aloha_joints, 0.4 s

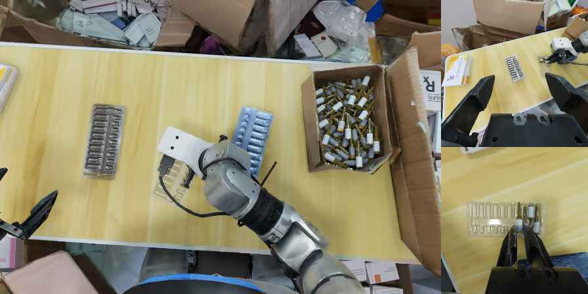R joints -37 4 43 2 -25 75 48, 246 60 27, 17 42 -89, 93 -37 1, 10. L joints 35 44 73 -44 -42 64 -60, 166 281 207, 75 -32 -58, -37 -93 4, 81. Camera 113 -3 753, 22 1 -98, 4 -100 0
[0.610, 0.775, 1.277, -0.767, -0.739, 1.114, -1.048, 0.99, -0.647, 0.074, 0.759, 0.040, -0.444, 1.306, 0.838, 0.12]

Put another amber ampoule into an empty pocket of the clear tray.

[0.610, 0.775, 1.277, -0.767, -0.739, 1.114, -1.048, 1.00, -0.637, 0.076, 0.761, 0.042, -0.436, 1.308, 0.838, 0.29]
